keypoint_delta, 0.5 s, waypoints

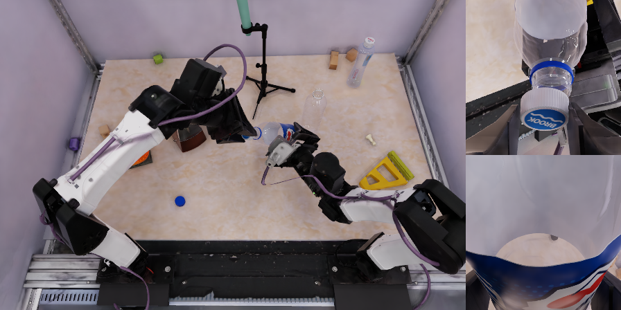R 115 782 494, -48 5 87, 60 -71 37, 61. L 2 658 423, 60 72 35, 76 -65 2, 29. Camera 952, -4 87 48, 100 4 0

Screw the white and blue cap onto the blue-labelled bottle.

R499500500525472515477529484 L513514509478519499523481501
